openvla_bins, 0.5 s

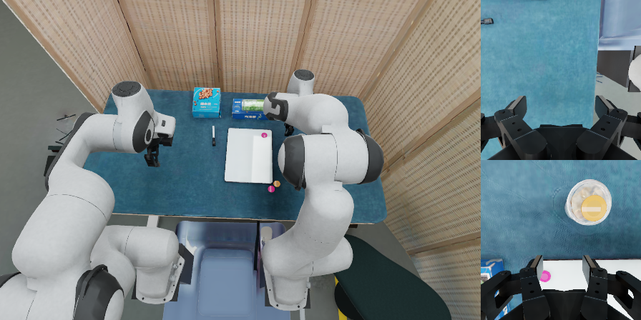R 212 -143 1191, -2 46 89, -6 89 -46, 49. L -289 -23 936, -2 47 88, -4 88 -47, 85. Camera 1124, 2 -47 -88

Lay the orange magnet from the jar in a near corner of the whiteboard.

157 138 109 128 128 128 147 128 128 128 128 128 128 255
